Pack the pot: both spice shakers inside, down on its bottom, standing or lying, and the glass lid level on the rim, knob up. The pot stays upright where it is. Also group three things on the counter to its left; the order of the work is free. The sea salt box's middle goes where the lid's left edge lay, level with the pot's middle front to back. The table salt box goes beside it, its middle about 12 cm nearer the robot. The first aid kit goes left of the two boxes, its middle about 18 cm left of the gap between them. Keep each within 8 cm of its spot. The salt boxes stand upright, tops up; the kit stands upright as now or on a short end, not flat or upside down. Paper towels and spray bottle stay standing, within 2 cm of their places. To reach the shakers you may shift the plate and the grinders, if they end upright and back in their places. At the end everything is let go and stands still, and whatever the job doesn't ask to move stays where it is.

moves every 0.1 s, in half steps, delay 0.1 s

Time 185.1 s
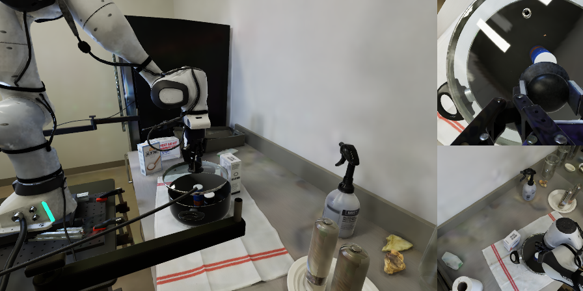C521 R476596436498600500546501589046e384462413

R528506496497504494490
R528504496497504494490
R528504496497504494490
R524504496497504496490
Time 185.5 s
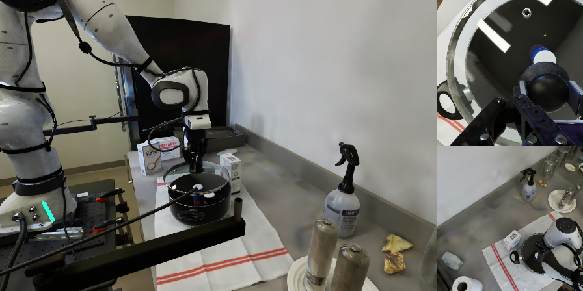C521 R478596436499600500546500589046e385462413

R516504498
R510504499
hold
hold
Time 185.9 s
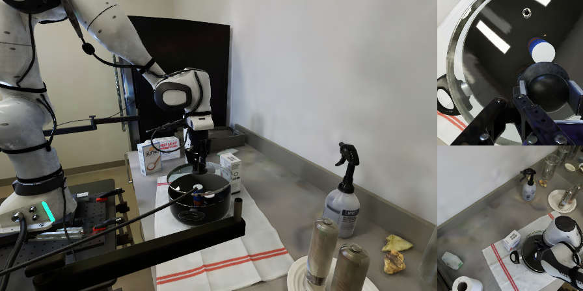C521 R480597436500600499548501588046e386463414

R496498501
R496496501
R496496499
R498496498
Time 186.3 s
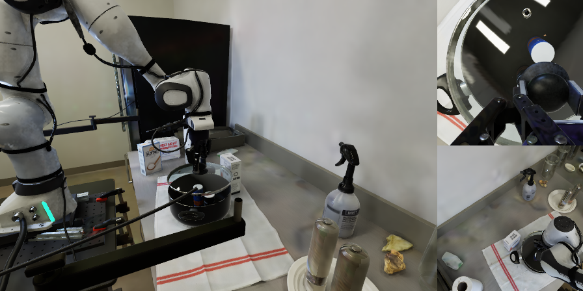C521 R480597436500600499548501588046e387463414

R498496498
R494510503508500497490
R491524509515500492490
R490534512519500491490
R487542508521498491490
R488538502515498494490
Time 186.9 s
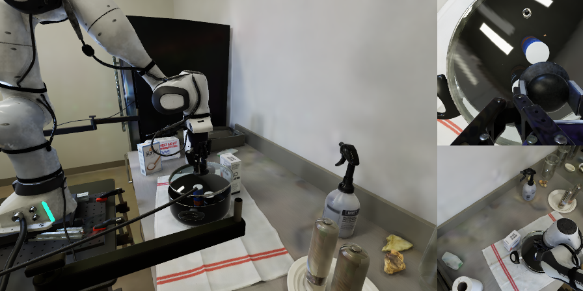C521 R480600438504600505548493587046e387463414

R490532498512498496490
R491522493508498499490
R489516494506498499490
R488512490
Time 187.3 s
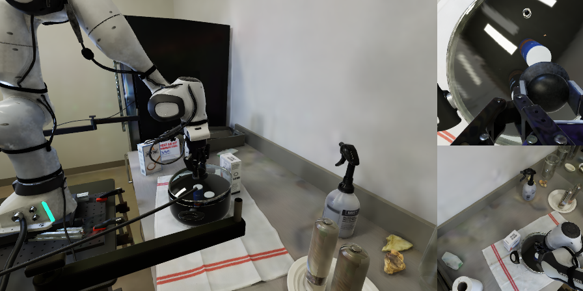C521 R480603437505600508548490587046e388464414

R484510486502498502490
R486514488499498504490
R487516492495498505490
R491520497491498507490
